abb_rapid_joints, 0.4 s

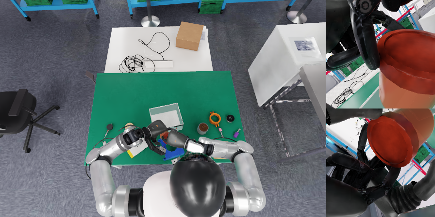R joints -51 -19 71 -122 70 41 0, 308 22 298, 60 26 -75, 14 90 42, 64, tips 36 121 127, 47 165 149, 30 99 79, 7 105 80, -18 110 73. L joints -51 28 -54 -114 -47 -43 -10, 325 48 289, 11 -19 -98, -63 75 -22, 101, tips 96 -77 130, 95 -173 137, 48 -91 76, 27 -99 79, 11 -103 74. Camera 51 53 1287, 42 0 -91, -4 -100 -2
T_ROB_R: MoveAbsJ [-51.2,-18.8,70.7,-121.6,70.4,40.5,-0.3], vmax, fine, tool0;
T_ROB_R: g_MoveTo 63.6;
T_ROB_R: Set_thumb [35.8,120.9,126.7];
T_ROB_R: Set_index [47.3,165.4,149.1];
T_ROB_R: Set_middle [29.9,99.1,79.4];
T_ROB_R: Set_ring [6.7,105.3,80.1];
T_ROB_R: Set_little [-18.3,110.3,73.1];
T_ROB_L: MoveAbsJ [-50.7,27.6,-53.6,-113.7,-47.2,-42.7,-10.3], vmax, fine, tool0;
T_ROB_L: g_MoveTo 101.0;
T_ROB_L: Set_thumb [95.8,-77.5,130.4];
T_ROB_L: Set_index [95.4,-173.0,136.6];
T_ROB_L: Set_middle [47.6,-91.2,75.6];
T_ROB_L: Set_ring [27.3,-98.9,79.3];
T_ROB_L: Set_little [11.0,-103.4,74.2];

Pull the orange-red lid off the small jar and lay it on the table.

T_ROB_R: MoveAbsJ [-51.2,-18.7,70.8,-121.7,70.4,40.5,-0.3], vmax, fine, tool0;
T_ROB_R: g_MoveTo 19.1;
T_ROB_R: Set_thumb [35.8,120.8,126.8];
T_ROB_R: Set_index [47.3,165.3,149.1];
T_ROB_L: MoveAbsJ [-50.3,27.5,-53.9,-113.0,-47.5,-42.1,-10.6], vmax, fine, tool0;
T_ROB_L: g_MoveTo 18.5;
T_ROB_L: Set_thumb [87.6,-110.4,117.0];
T_ROB_L: Set_index [93.5,-150.2,139.3];
